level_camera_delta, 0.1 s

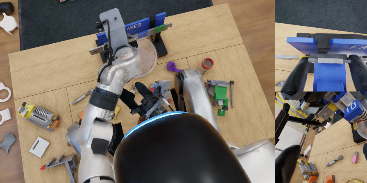R -25 598 146, -69 20 69, 54 78 31, 85. L -62 586 288, -24 70 67, 93 -2 36, 58. Camera 942, 0 97 22, 100 0 0

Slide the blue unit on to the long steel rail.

R500500500500500500501 L500500500500500500513
